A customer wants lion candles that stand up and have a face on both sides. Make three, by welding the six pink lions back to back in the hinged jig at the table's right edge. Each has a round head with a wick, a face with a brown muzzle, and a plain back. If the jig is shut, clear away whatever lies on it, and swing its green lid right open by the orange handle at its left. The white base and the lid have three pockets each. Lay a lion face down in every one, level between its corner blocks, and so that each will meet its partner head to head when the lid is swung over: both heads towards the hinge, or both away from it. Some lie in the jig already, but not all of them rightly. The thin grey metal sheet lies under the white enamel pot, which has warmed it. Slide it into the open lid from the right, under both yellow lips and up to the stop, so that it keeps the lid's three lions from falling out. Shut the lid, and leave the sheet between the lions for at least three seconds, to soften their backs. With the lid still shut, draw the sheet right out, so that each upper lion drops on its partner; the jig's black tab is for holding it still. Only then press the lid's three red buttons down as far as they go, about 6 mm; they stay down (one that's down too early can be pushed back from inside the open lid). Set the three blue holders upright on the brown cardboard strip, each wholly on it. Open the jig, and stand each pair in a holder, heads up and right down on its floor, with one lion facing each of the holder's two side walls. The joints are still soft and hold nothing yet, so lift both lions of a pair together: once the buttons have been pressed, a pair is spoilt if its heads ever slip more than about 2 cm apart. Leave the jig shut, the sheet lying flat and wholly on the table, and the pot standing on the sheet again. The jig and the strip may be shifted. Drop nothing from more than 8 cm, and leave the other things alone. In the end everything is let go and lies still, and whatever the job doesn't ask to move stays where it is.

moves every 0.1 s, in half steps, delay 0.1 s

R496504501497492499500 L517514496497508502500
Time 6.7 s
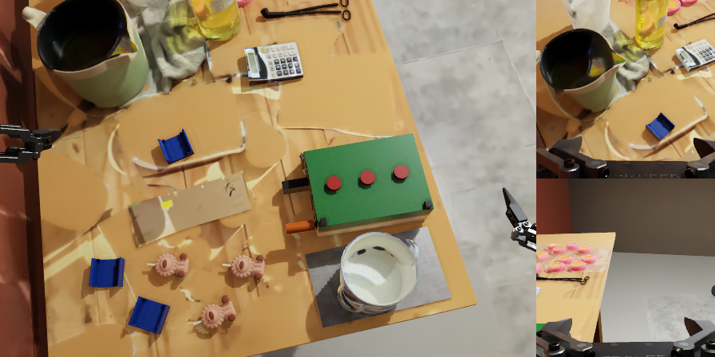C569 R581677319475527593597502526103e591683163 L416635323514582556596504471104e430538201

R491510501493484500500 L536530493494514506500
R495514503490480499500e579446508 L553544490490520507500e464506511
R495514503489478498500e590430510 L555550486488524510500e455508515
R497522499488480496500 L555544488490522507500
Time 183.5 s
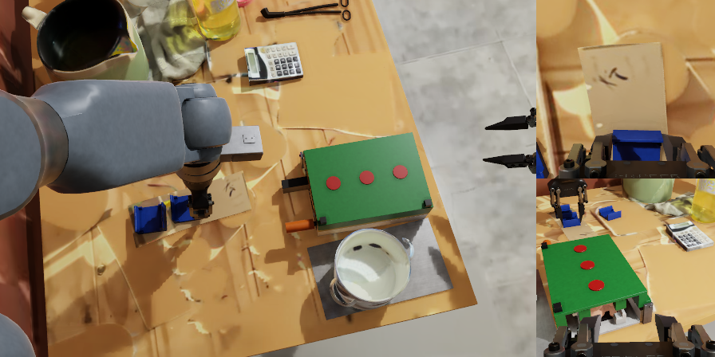C569 R569688335416552515517500599051e626599247 L454717320483598497516500401048e437567280

L501502502500500500514
L500502500500500500512
hold
hold
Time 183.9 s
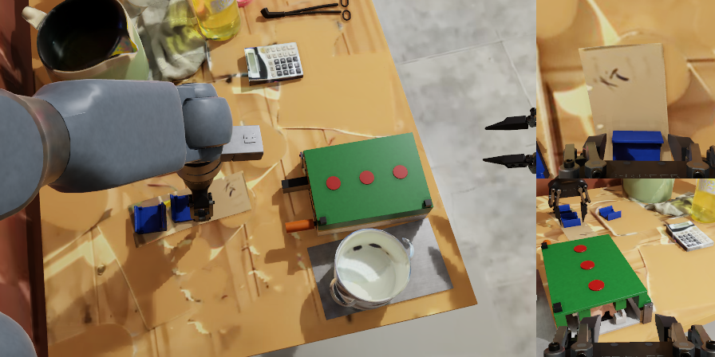C569 R569688335416552515517500599051e626599247 L454717320483598497516500401060e437567280

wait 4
L500478500
L500456500
L494442520503496498500
L489442538504492495500
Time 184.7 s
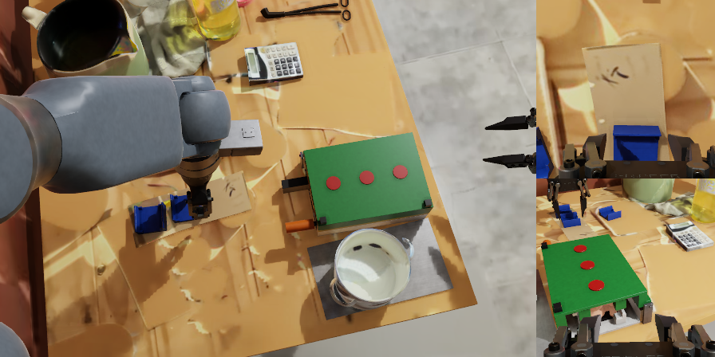C569 R569688335416552515517500599051e626599247 L454710321484599497517500401060e436565278

L482464560505486492505
L480486575505482490505
L478500572502482489500
L480500568503484491500
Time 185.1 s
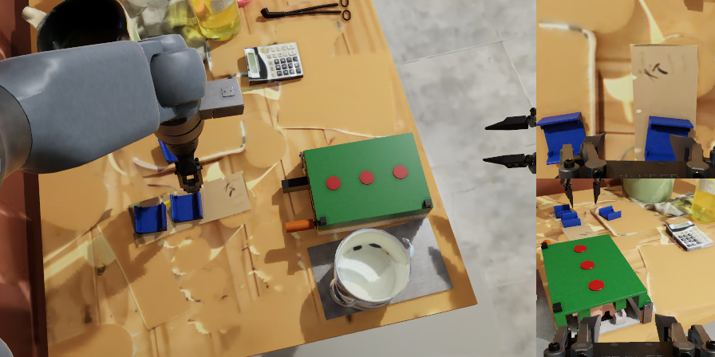C569 R569688335416552515517500599051e626599247 L451706333490600498528501404064e432565277

L483498561505486492500
L488498551505488492500
L488498541503490493500
L489500531501492494500
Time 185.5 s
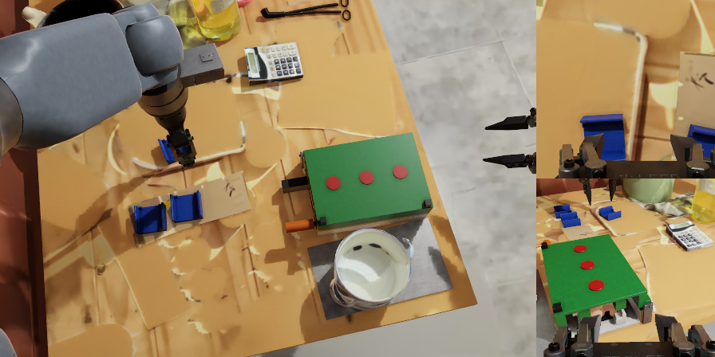C569 R569688335416552515517500599051e626599247 L448706344496600500536501407064e429569280

L490500525499494496505
L494500520501494497505
L493498519
L493500514501496497500
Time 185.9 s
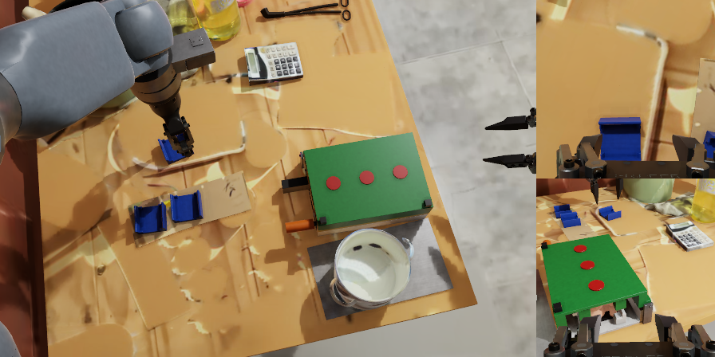C569 R569688335416552515517500599051e626599247 L447706348498600500539501408069e428572282

L494500513
L494500513501496497500e507502503
L494500513e507502503
L494500509
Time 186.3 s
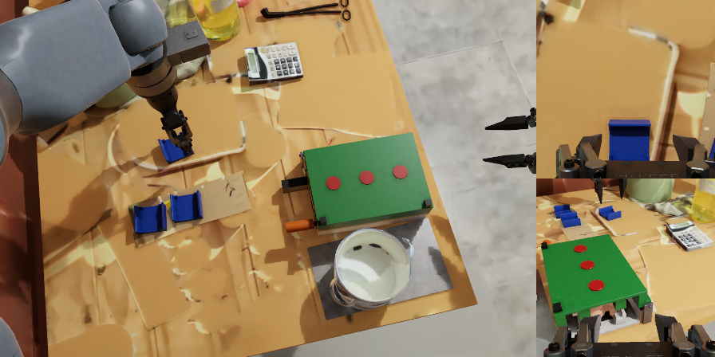C569 R569688335416552515517500599051e626599247 L447706351500600500541501409069e429573283

L496500505
hold
hold
hold
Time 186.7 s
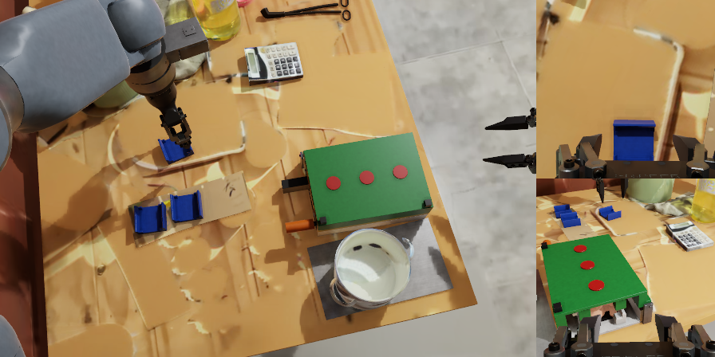C569 R569688335416552515517500599051e626599247 L446706351500600500541501409069e429574283

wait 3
L499518498
L497536499
L499544498
L500542500
L501536502
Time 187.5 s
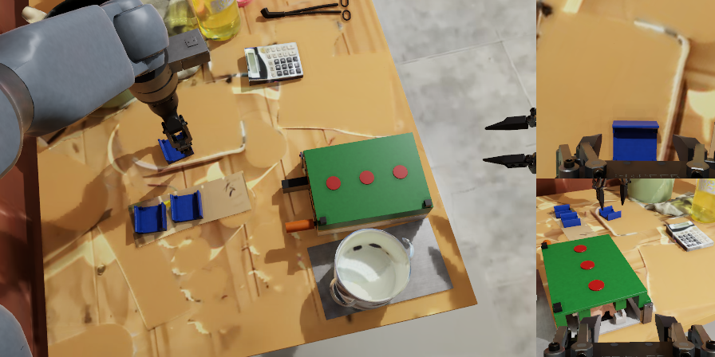C569 R569688335416552515517500599051e626599247 L445713351499600500541501409069e429577286

L503532501
L503518501
L503506501
L502498503502498499460
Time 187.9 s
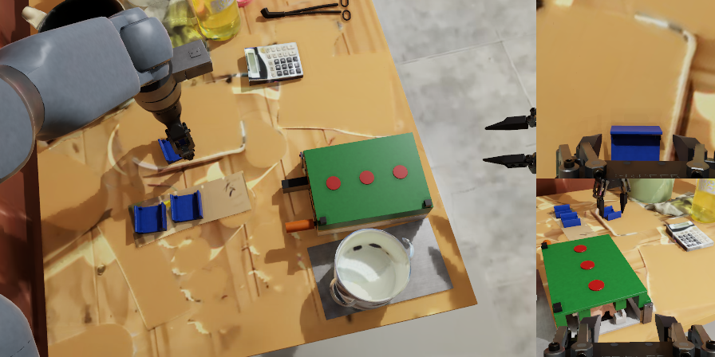C569 R569688335416552515517500599051e626599247 L445718351499600500541500409069e429580287

L502498503502498499460
L503498501502500499460
L502498499500500500460
L502498499499500498460
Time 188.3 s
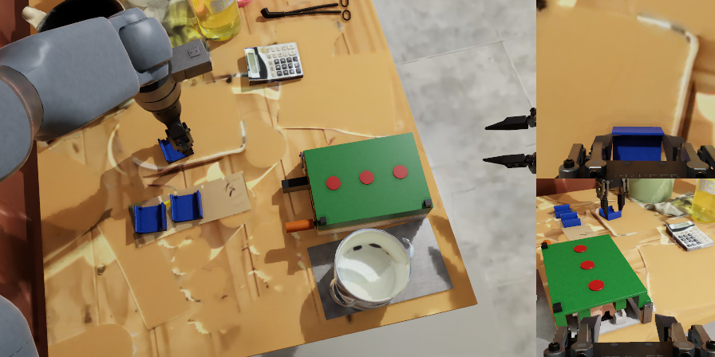C569 R569688335416552515517500599051e626599247 L445718351499600501541501409048e428580287

L503498501499500498460
hold
hold
hold
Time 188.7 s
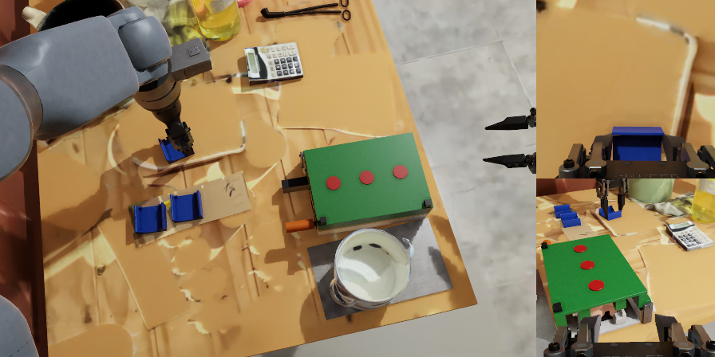C569 R569688335416552515517500599051e626599247 L445717351500600500541500409048e428579287

hold
L500476500
L500454500
L518446484503506501490
L536454460501510502490
L552478445498514501490
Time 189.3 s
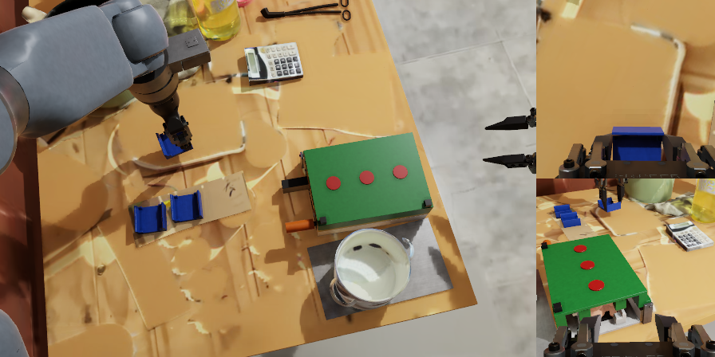C569 R569688335416552515517500599051e626599247 L449708348500600501538501408048e429573283

L554496443500516500490
L552506440499516498490
L534504461499510498490
L532502465500510500490
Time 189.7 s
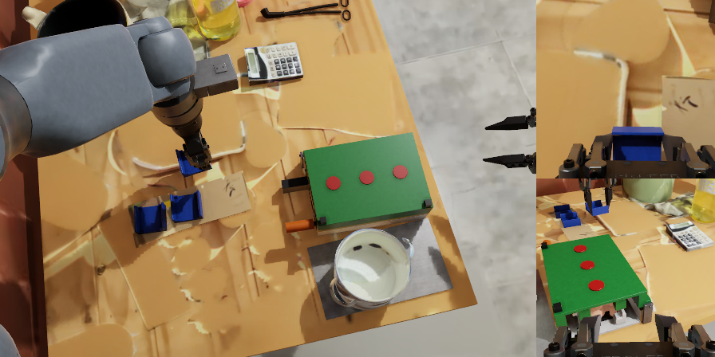C569 R569688335416552515517500599051e626599247 L457708339500600501530501405048e431569280

L537502462500510500490
L542502458498512501490
L531502468500508500490
L522500476500506500490e491498497
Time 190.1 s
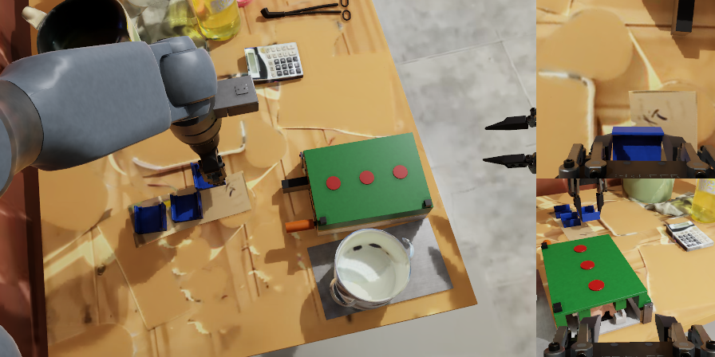C569 R569688335416552515517500599051e626599247 L465709332500600501522501403048e433567279

L517500479500506500490e487500499
L515502483
L512502482500504500490
L510500486
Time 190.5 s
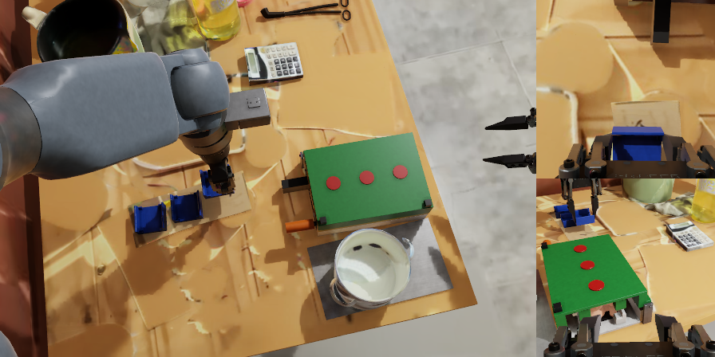C569 R569688335416552515517500599051e626599247 L468709329500600501519501402048e432566278

L511498491
L511500491500502500490
L510500489500504500490
L510500489
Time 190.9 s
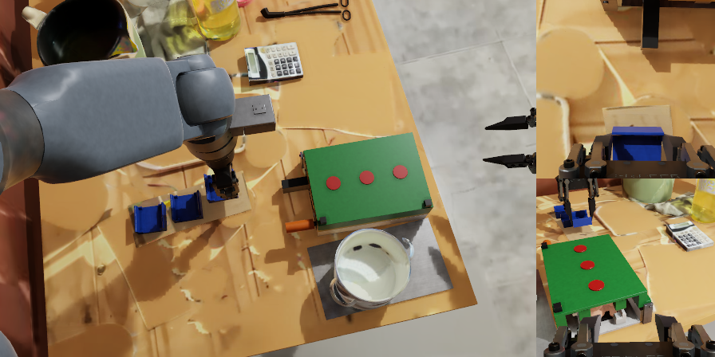C569 R569688335416552515517500599051e626599247 L470710326500600501518501402048e433566278

L506498494
hold
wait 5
L497518499
L494536499
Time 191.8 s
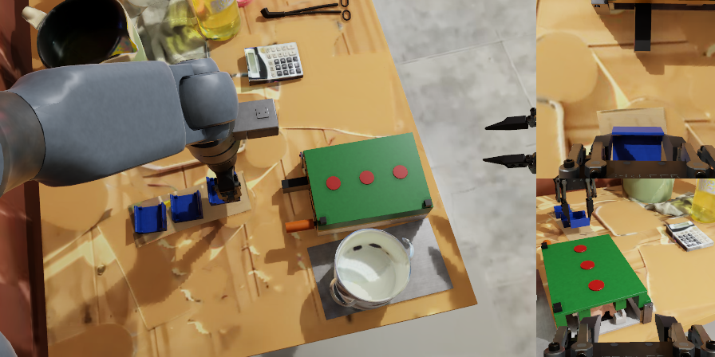C569 R569688335416552515517500599051e626599247 L470710326500600502517502401048e433566279

L494542494
L496534498
L498518501
L498506501
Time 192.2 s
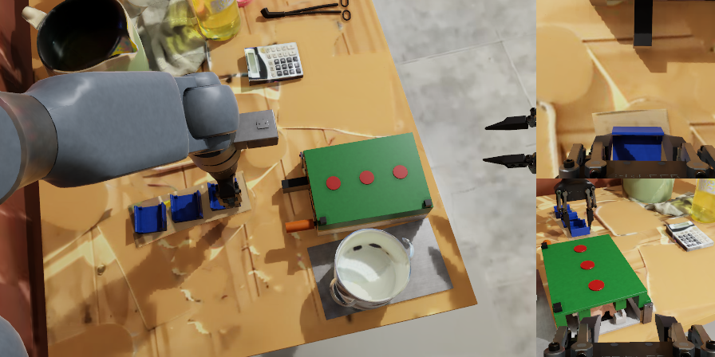C569 R569688335416552515517500599051e626599247 L470717325500600501517501401048e433569281

L498502504500500500514
L499502503500500500514
L498502501500500500512
hold
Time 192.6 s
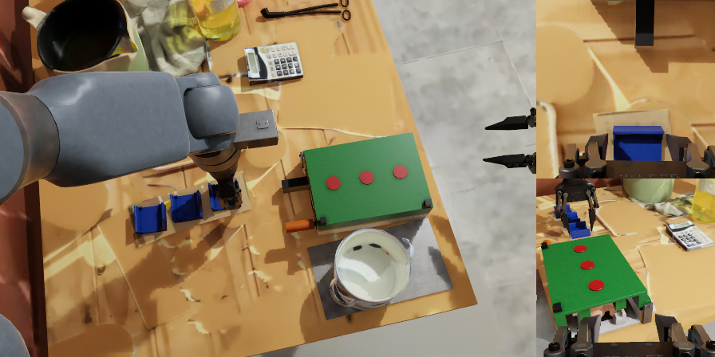C569 R569688335416552515517500599051e626599247 L470716325500600501517501401060e433570281

hold
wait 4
L500480500
L500458500
L513438494501500494500
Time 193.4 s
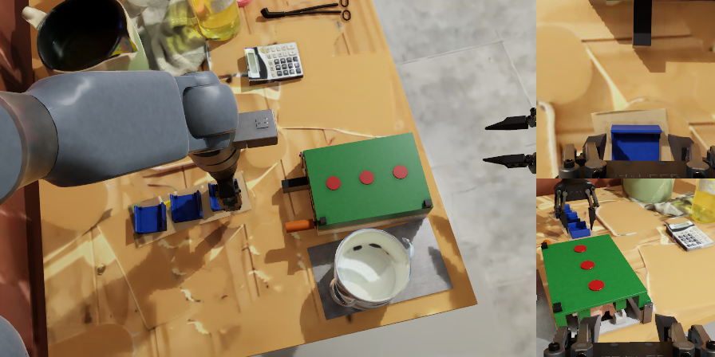C569 R569688335416552515517500599051e626599247 L470714325500600500517500401060e433568280

L529434481502500489500
L546454465504500483493
L559476455503500479493
L556488450503502479495
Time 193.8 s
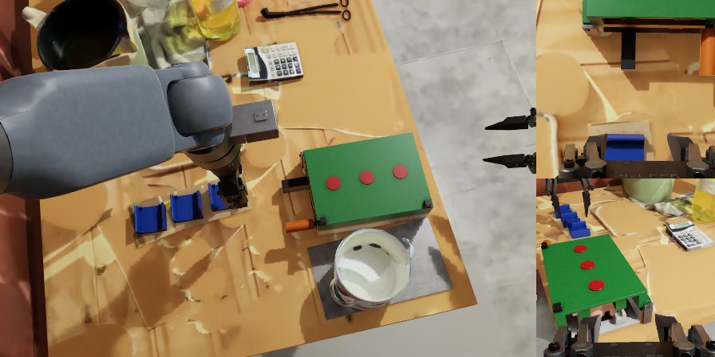C569 R569688335416552515517500599051e626599247 L478704320511599503517501401055e427562273

L550486456503502479494
L545488459501500483494
L539490468500500486500
L533492474501500487500
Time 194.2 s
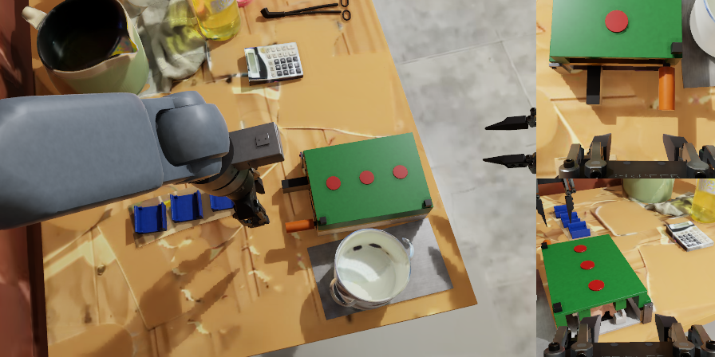C569 R569688335416552515517500599051e626599247 L486702313523597505517501401050e422561270

L525492479502500492500
L520492482502500492500
L517494486502500492500
L514496489
